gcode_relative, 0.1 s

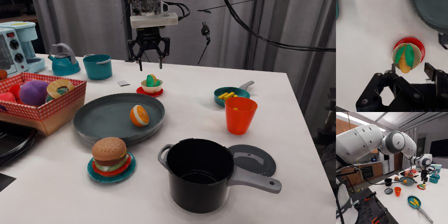R 752 -150 92, -2 1 -100, 79 61 -1, 66. Camera 387 499 339, 37 -78 -50, -91 -41 -2

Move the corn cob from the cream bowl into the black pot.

G91 G1 X-1.4 Y-0.1 Z-6.9 A0.0 B0.0 C-0.2 S65.6
